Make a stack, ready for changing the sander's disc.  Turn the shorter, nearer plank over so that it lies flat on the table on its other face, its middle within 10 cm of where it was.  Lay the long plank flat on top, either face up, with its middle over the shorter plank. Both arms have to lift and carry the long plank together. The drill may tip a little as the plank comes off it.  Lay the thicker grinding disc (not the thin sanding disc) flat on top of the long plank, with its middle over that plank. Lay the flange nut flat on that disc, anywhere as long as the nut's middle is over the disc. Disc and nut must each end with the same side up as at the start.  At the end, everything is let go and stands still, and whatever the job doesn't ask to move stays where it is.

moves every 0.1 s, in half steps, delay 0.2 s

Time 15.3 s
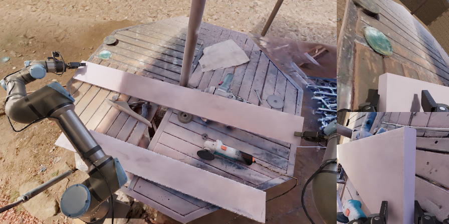C560 R664725347425553540561579508035 L356737479582538544556431455055

R476452421491502505490 L486436437491502505490
R473454410487502506490 L482442426488502508490
R469462392482502508490 L478456408480502511490
R467466385480502511490 L477464398478502511490
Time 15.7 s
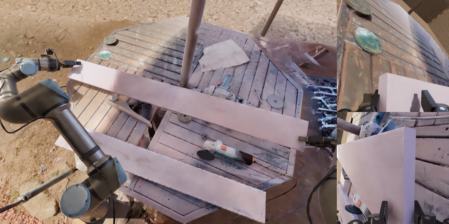C560 R661717335424553538559581505035 L354727470581541542557430456055

R465470379476502510490 L474476389476502510490
R465474379476502510490 L473482385478502509490
R464478377480502509490 L470492382480502509490
R467482378482502508490 L472496381482502508490
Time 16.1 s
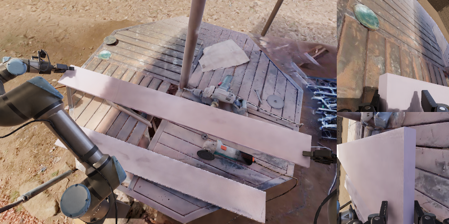C560 R655712314421553532554584493035 L349722451579551534561429465055

R466484376487502506490 L471498379485502505490
R466486376489500504490 L471500379489502504490
R464492377 L469502380
R465494379 L469504380
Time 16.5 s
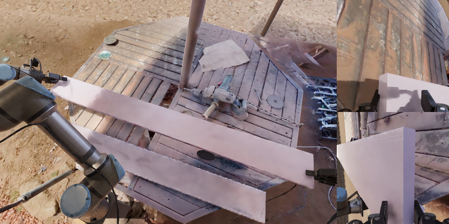C560 R649710291419553527550585483035 L344723429577558527564428473055

R465508381 L469510378
R469516386 L469514378
R474536401 L471522385503498501490
R478548414 L472526394
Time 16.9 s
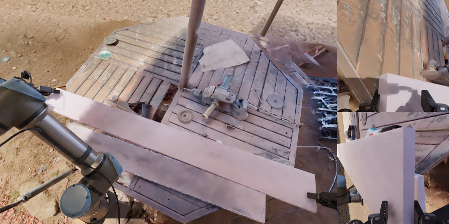C560 R643711269419553525550585481035 L338725407577559526564428474055

R483564436501498502490 L474532407501498504490
R487572447501498504490 L477536415501498504490
R493574466501496504490 L482536432
R493572473501498504490 L483534442501496504490
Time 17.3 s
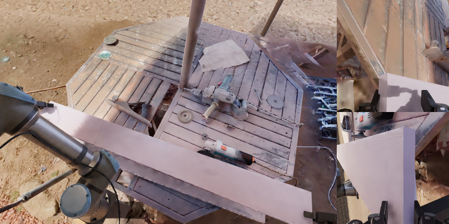C560 R639721254419553525550585482035 L332731389576559527565428475055

R495564485501498504490 L488528458
R496560487 L490528463
R496548493 L494524475
R496542495501498502490 L498526480502500499490
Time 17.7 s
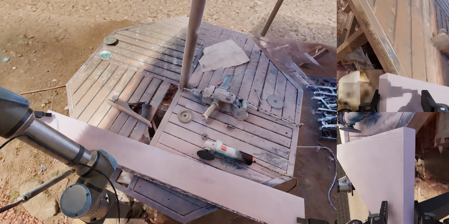C560 R639734249417551524548586483035 L329737379574561529567430476055

R497530499 L500522487
R497524499 L501518491
R498510501 L503510495
R498504501 L503504497
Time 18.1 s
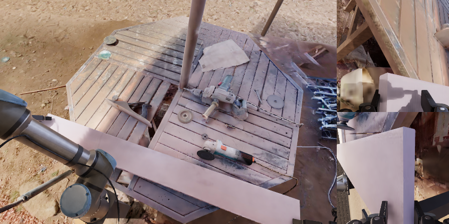C560 R639741248417551523548586484035 L328742376574561530567430475055

hold
hold
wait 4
R498498501501500502514 L504500499500500500514
R498498501501500502513 L504500499500500500513
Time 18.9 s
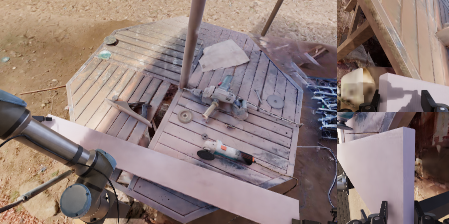C560 R639742248417551523548586484035 L328743376574561530567431475055

R498498501501500502526 L504500499500500500526
R501500502500500500519 L500498500500500500519
R516486497500500500540 L490482503500500500520
R531470492500502500529 L479468507500500500508
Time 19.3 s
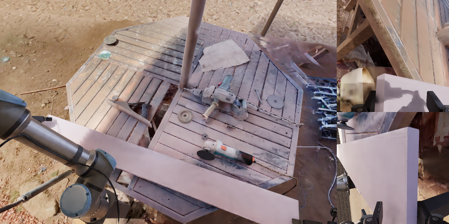C560 R638742248416550523547587485054 L328743376574561530567430475073

R537440511494504487527 L470446510501500502507
R530424534489508472514 L470434510
R506412578485514454500 L475422508
R487418603486520446500 L479420507
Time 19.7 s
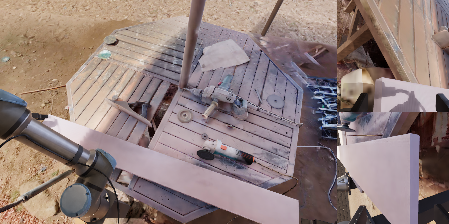C560 R643735249419554524551584482087 L325737377574561530567430475087

R459430621487522447500 L486424502
R449438622489522453500 L490426501
R428456616490516463500 L494440500
R418466615491514467500 L496452499
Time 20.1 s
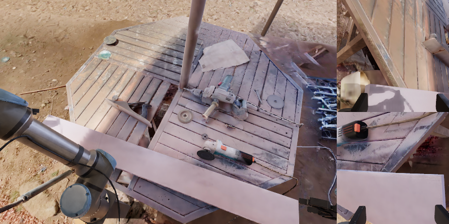C560 R640722268443578526571563468088 L322723378574561530567430475087

R405484609489508474500 L497476499
R400494606488508477500 L497488499
R396506599487504479500
R391510597487504479500
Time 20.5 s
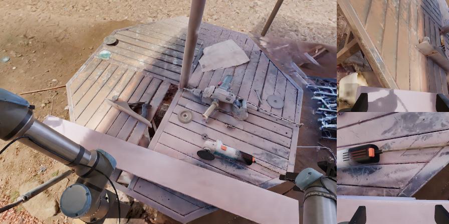C560 R625716289462589524579545459088 L322715378574561530567431475087

R389514593487502479500
R387518592487502481500
R386518590489502480500
R386520588490502482500
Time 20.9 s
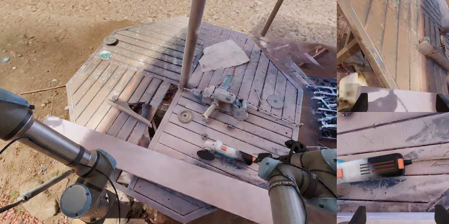C560 R605718306474595517583531454088 L322715378574561530568431475087

R386520588491502484500
R386518590491502486500
R387518592491504486500
R387518592494504487500
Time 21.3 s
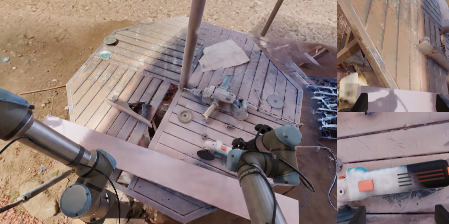C560 R584722322485598511585518451088 L321715378574561530568431475087

R387520592492504490500
R387520594493504492500
R388522595493504492500
R390524595493506492500
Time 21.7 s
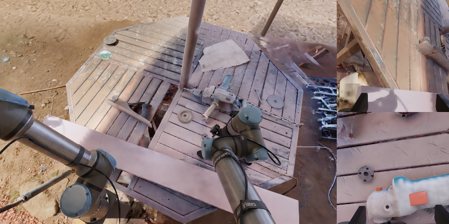C560 R563725339493599507585510449088 L321715378573561530568431475087

R392528594494506494500
R392530596494506494500
R397530590494504496500
R400530587495506497500
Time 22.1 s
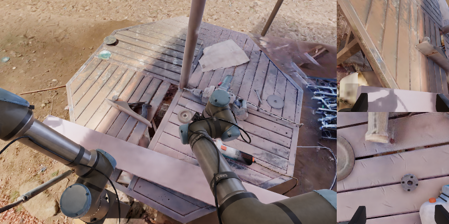C560 R543730356497600503584504445088 L321715378573561530568431475087

R414528572497506499500
R424524563
R443518546499502498500
R454516540
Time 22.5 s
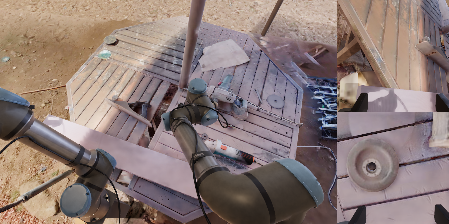C560 R526735371499600501582501443088 L321715378573561530568431475087

R475510521
R490504509
hold
hold
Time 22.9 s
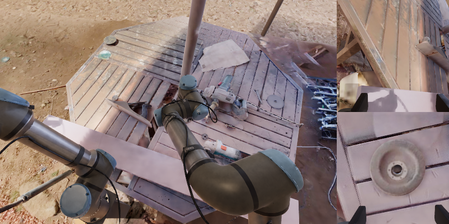C560 R518737378500600500582500442088 L321715378573561530568431475087

hold
R503526503
R506554504499502498500
R506574504
R505572503
R503556501
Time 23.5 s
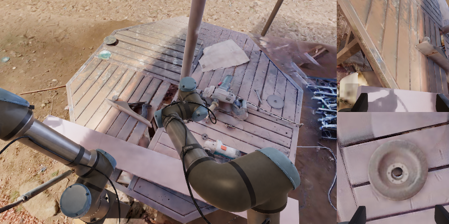C560 R519743378500600500581500442088 L321715378573561530568431475087

R503542501
R502520499
R502510499
hold
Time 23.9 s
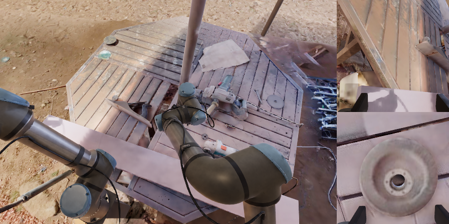C560 R519752378500600500581500441088 L321715378573561530568431475087

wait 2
R500504500
R500506500
R500506500
R500504500
R500504500
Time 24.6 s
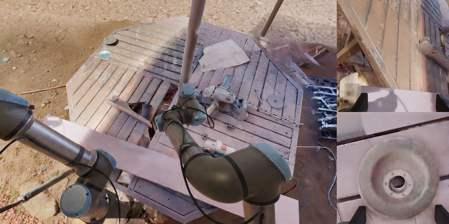C560 R519753378500600500581500441088 L321715378573561530568431475087

R500506500
R500506500
R500506500
R500504500
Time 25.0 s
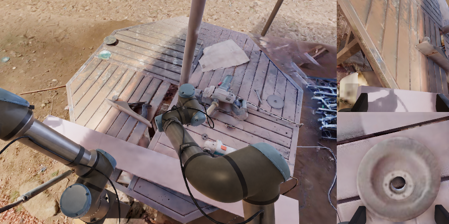C560 R519754378500600500581500441088 L321715378573561530568431475087

R500504500
R500500500
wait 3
R501500502
R502500506
R504500507
R504500507
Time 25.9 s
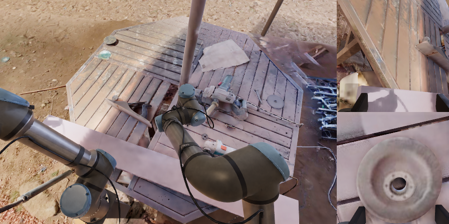C560 R519754379500600500581500441088 L321715378573561530568431475087

R504500505
R504500505
R504500505
R504500505
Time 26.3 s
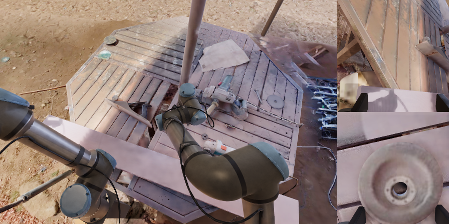C560 R520754380500600500581500441088 L321715378573561530568431475087

R501500504
hold
R501500502500498500493
R501500502500498500493
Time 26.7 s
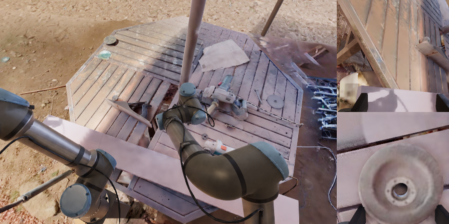C560 R520754381500600500581500441088 L321715378573561530568431475087

R503500501500500500493
R502500499
hold
hold
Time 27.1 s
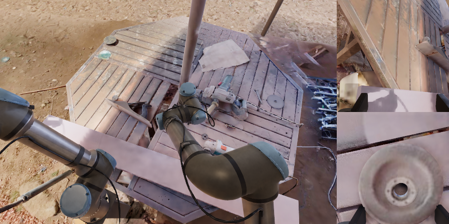C560 R520754381500600500581500442088 L321715378573561530568431475087

R500494500
R500488500
R500474500500500500483
R499462503
R499468503
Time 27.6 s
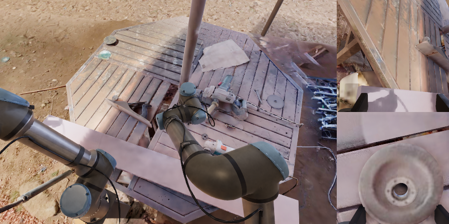C560 R521754381501600499581499442088 L321715378573561530568431475087

R499484503
R499494503
R499494503
R498494501
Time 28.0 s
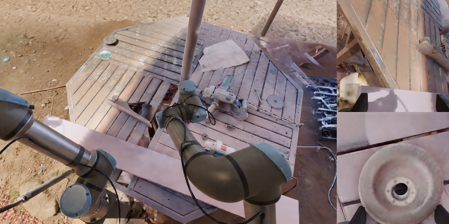C560 R521750381501600500581499442087 L321715378573561530568431475087

R500494500
R500496500
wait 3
R497484490
R495468478497498499490
R490462449495496497490
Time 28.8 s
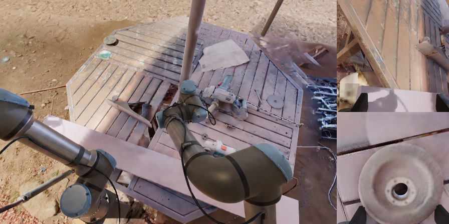C560 R521749381500600500581500442087 L321715378573561530568431475087

R486468425494494496490
R481474397494492496490
R479476385494490494490
R479478377496488495490
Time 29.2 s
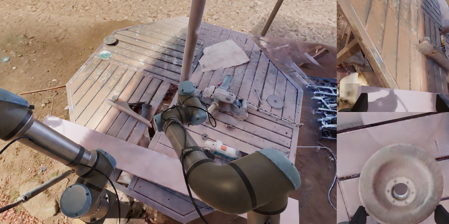C560 R519743371502600497583497444087 L321715378573561530568431475087

R479480377499488496490
R478480375499488498490
R476482375499488498490
R478484375500488500490
